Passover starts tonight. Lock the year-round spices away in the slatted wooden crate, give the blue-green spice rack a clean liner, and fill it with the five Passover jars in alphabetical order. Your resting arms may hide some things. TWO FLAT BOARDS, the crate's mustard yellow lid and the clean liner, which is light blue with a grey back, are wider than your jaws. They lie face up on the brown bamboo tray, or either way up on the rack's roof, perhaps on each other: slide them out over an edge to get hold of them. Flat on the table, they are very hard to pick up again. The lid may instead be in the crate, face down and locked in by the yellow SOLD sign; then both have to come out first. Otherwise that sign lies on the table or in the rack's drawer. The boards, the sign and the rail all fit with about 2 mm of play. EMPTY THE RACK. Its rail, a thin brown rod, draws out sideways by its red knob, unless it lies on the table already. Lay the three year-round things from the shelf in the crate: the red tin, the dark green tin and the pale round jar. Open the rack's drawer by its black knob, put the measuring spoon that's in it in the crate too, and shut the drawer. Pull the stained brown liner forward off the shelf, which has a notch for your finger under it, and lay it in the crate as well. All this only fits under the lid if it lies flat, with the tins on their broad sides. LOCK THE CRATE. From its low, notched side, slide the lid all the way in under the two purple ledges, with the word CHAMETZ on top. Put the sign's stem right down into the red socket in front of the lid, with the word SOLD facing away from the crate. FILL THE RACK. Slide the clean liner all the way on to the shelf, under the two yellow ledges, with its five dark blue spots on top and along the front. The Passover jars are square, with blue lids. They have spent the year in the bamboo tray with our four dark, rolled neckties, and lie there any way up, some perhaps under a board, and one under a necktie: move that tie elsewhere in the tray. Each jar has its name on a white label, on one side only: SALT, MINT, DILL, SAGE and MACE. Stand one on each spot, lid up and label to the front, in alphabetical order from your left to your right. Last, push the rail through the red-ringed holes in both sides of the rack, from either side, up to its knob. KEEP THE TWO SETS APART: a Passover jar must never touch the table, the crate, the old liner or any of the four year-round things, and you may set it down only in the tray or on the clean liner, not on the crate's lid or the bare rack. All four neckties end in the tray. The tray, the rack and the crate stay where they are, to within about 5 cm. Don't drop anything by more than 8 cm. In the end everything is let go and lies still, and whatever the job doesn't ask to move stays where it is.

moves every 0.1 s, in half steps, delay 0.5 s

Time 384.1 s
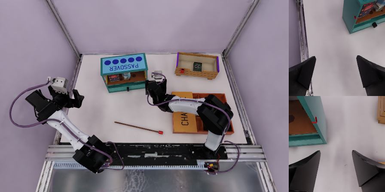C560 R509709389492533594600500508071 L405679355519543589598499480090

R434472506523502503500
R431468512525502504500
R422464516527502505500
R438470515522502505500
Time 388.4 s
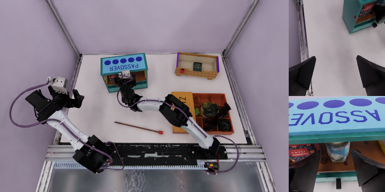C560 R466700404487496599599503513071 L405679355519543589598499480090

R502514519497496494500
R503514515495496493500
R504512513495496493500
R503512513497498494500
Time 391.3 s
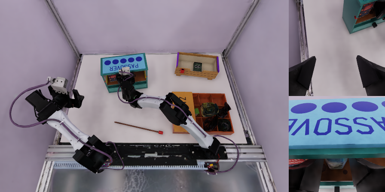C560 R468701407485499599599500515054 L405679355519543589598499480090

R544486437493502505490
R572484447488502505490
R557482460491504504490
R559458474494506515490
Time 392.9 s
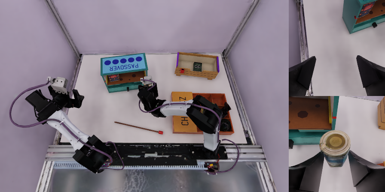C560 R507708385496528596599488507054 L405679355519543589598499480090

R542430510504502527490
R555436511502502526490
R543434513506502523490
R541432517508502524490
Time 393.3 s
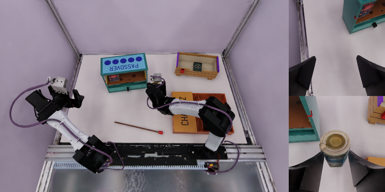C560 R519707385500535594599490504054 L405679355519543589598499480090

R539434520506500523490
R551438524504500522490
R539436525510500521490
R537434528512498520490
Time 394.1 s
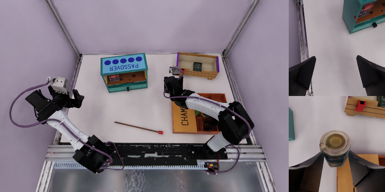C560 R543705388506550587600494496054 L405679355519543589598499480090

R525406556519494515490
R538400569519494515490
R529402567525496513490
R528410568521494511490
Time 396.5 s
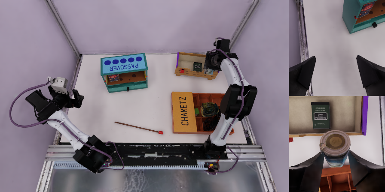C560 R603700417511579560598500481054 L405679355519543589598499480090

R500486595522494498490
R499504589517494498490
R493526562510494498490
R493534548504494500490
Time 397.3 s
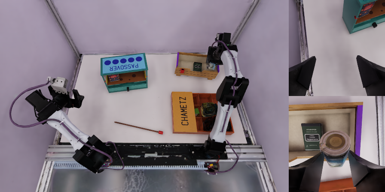C560 R609710431510584554598500482054 L405679355519543589598499480090

R488532528504494500490
R488516528509494500490
R490502528512494499490
R489500530512494499490
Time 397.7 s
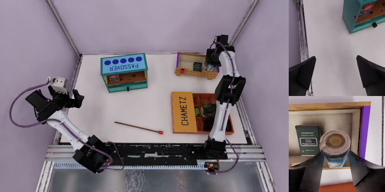C560 R609715432510585552598500482054 L405679355519543589598499480090

R488506528512494499490
R488508528512494499490
R485508528512494499517
R481506528512494499517
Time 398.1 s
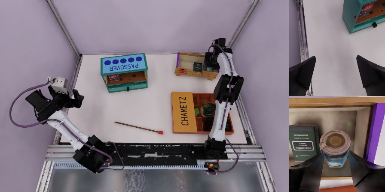C560 R609722432509588547598500482054 L405679355519543589598499480090

R478506529510494498516
R483500532511496497500
R486500531512496495500
R486500531512496495500
R486500531512496495500
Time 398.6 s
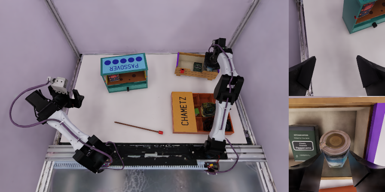C560 R607723431507588547599501483067 L405679355519543589598499480090

R486500531512496495500
R486500531512496495500
R489500530511498497500
R494500529511498497500
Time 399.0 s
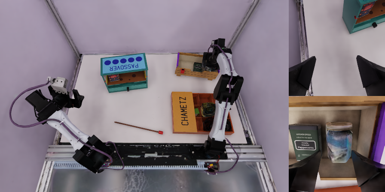C560 R607723431507588547599501483069 L405679355519543589598499480090

R493500526511498497500
R493500521510498498500
R491500513506498501500
R494494508
R495490506
R495490504
R495490506
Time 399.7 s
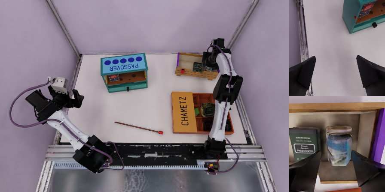C560 R608724434509586550599499483069 L405679355519543589598499480090

R495490506
R495490504
R495490504
R495492504
R495492504
R498492504
R501494503
R502496501
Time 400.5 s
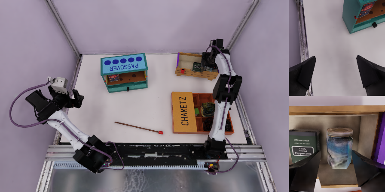C560 R607724434510586550599499483069 L405679355519543589598499480090

R504498497
R505500498
R505500498
R504500497
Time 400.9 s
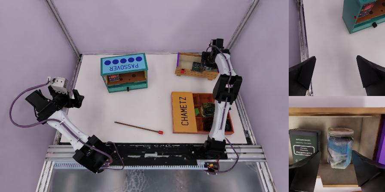C560 R606723435507585552599501485070 L405679355519543589598499480090

R505500498
R505500498
R504500497
R504488497502502496500
R503476495505502498500
R503452495511502497500
R502430492515500497500
R490398484524500497500
R481368481534498495500
R457376471536496496500
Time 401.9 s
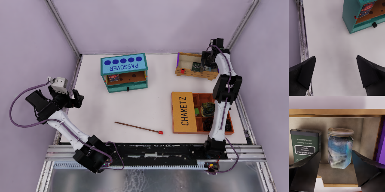C560 R606723435507585552599501485070 L405679355519543589598499480090

R437398470536494496500
R436432471530496498500
R436460467525496499514
R440472464523498499514
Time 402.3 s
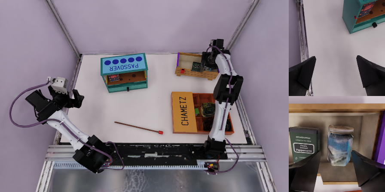C560 R605720432508584554599500485070 L405679355519543589598499480090

R438470459523500499510
R458458472523502499500
R452450475528502499500
R450452474530502500500
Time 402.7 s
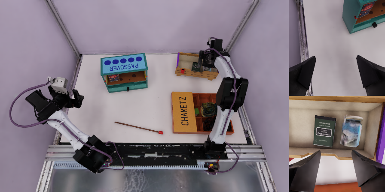C560 R594711427505577564600502490073 L405679355519543589598499480090

R441464458525502499500
R457464469522502500500
R451462472525502499500
R452464471525502499500
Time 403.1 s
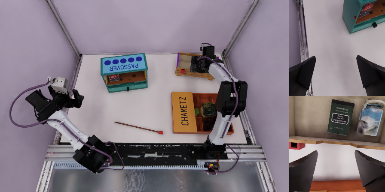C560 R583711420502574567600503494083 L405679355519543589598499480090

R442470459525502499500
R457468469521504499500
R449464472524502501500
R452466471524504501500
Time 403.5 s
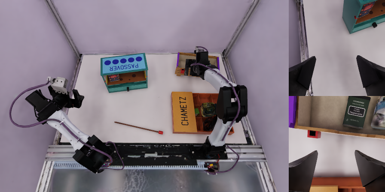C560 R572710415499569572600504498083 L405679355519543589598499480090

R446472461524504501500
R459472470520504501500
R453468473523504503500
R453470473523506503500
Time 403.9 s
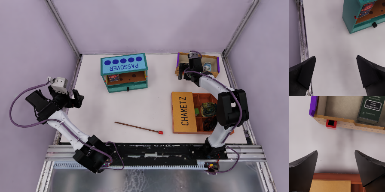C560 R562710409496565576600504501083 L405679355519543589598499480090

R446474465524506501500
R458474472521504502500
R454472476523504503500
R456470477523506503500
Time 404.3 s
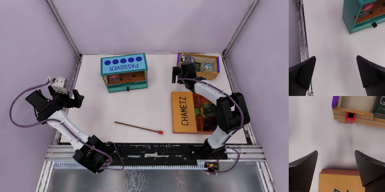C560 R551709403493560580600504505083 L405679355519543589598499480090

R446470474525506504500
R456472477521504504500
R455476479521504504500
R457480482521506504500
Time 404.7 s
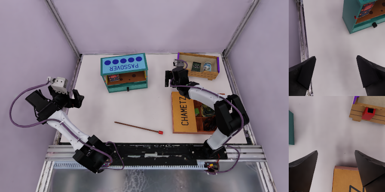C560 R540710398490555583600504509083 L405679355519543589598499480090

R448486480521506502500
R456494481517506502500
R453504482516506499500
R454504490516508499500
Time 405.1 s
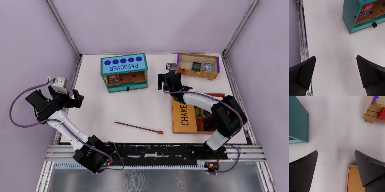C560 R528707394486548587599505513083 L405679355519543589598499480090

R442500490520506501500
R454492494517506502500
R445480498520504506500
R442468504521506507500
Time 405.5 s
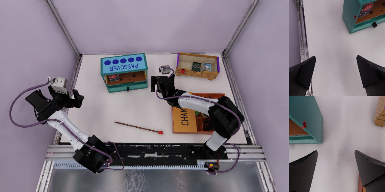C560 R517705390483541590599505516083 L405679355519543589598499480090

R429468506524504506500
R448478505519506503500
R444482500520504501500
R445480505520504501500
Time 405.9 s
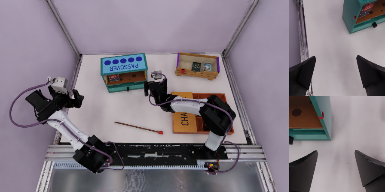C560 R507709386481537591598503519083 L405679355519543589598499480090

R433476508524502501500
R451478508520504501500
R445480503521502499500
R441476505521502499500
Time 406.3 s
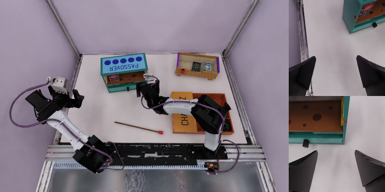C560 R495707385478530593598505521083 L405679355519543589598499480090

R427474510522502500500
R446480508518502500500
R445484505517502498500
R444482507519502498500
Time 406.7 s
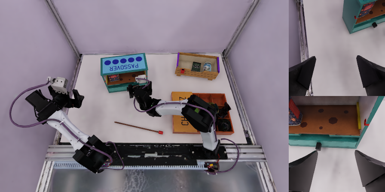C560 R484707385476522594597504524083 L405679355519543589598499480090

R431478512521502499500
R448484509517502498500
R457488505515500497500
R468488506513502497500
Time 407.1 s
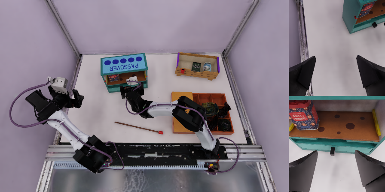C560 R472706385473515595596504527083 L405679355519543589598499480090

R468484510512502499500
R472486510512504499500
R478490507509502496500
R485492503509502496500
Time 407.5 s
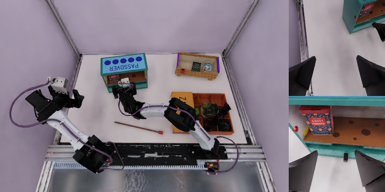C560 R461705386470508595595502530083 L405679355519543589598499480090

R489494503506502497500
R489494503506504497500
R488494505506504497500
R488494505506504497500
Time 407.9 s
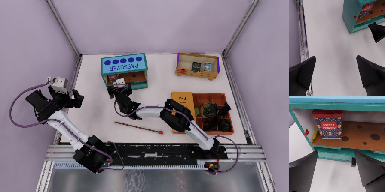C560 R455703387469503595595502531083 L405679355519543589598499480090

R495496504506504497500
R503498504504504497500
R507498504
R509496505
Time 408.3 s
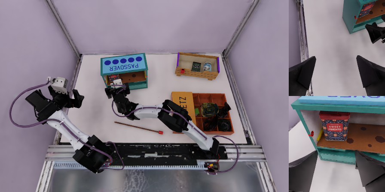C560 R452703387469501595595502531083 L405679355519543589598499480090

R507494504
R509496505
R507496504
R505496503
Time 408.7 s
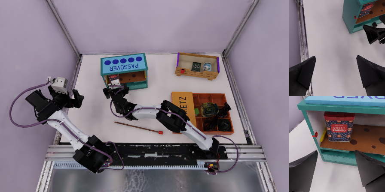C560 R450703387468500595595501532083 L405679355519543589598499480090

R503498504
hold
hold
hold
R499502520
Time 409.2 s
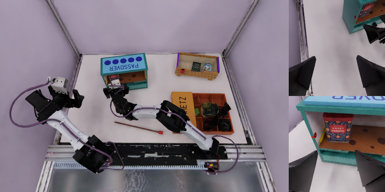C560 R451703387470499595595500530083 L405679355519543589598499480090

R498504539501500498500
R492504554
R493510566
R499516554497500492500
R498520546497498489500
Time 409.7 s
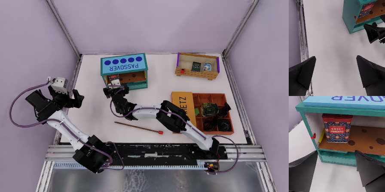C560 R451702387470499595595500530083 L405679355519543589598499480090

R494522537495496488500
R489520535497494489500
R492520528497494489500
R499522529495494488500
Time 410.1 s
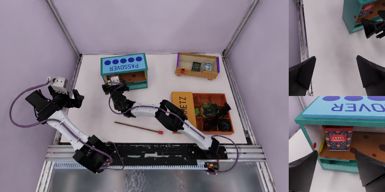C560 R449700395472496596596503528083 L405679355519543589598499480090

R500522527494496490500
R497518528496496491500
R495518527495496493500
R497522528495496493500
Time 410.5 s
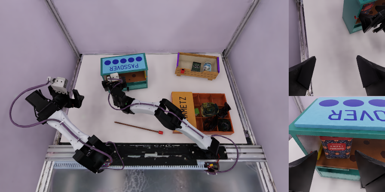C560 R448700399472495596596502528083 L405679355519543589598499480090

R498522521496496491500
R499522520496496491500
R500520518495496493500
R500518513495496493500
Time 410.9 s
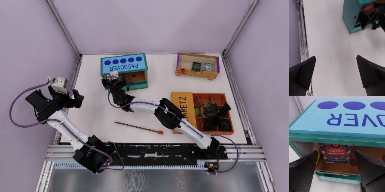C560 R447700402472496596596502528083 L405679355519543589598499480090

R503518513495496493500
R503518511495496493500
R503518511497496494500
R503516511497496494460
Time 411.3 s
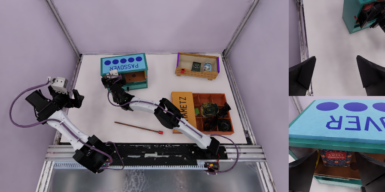C560 R446700403472496596596501528083 L405679355519543589598499480090

R503514511496496495460
R503512506497498496460
R501512503497498496460
R502512501497500496460
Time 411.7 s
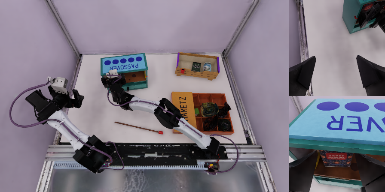C560 R446701404472497596596500528083 L405679355519543589598499480090

R502512501497500496460
R503512499
R503512499
R503512499
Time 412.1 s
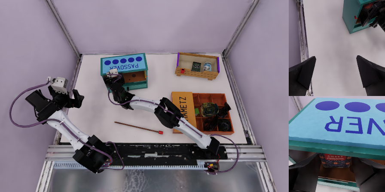C560 R446701405470497595595500530064 L405679355519543589598499480090

R503512499
R503510499
R503512499
R503510499
R503510499
R503510499
R503510499
R502510501
R505502491
R505492482
R513492453
R520492427
R515492431
R515490420
R509490408
R508490410
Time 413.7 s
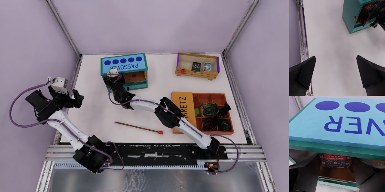C560 R447701404469498595595499531064 L405679355519543589598499480090

R524474415497504501490
R537462424495506502490
R550450434492506503490
R562432449492510507490
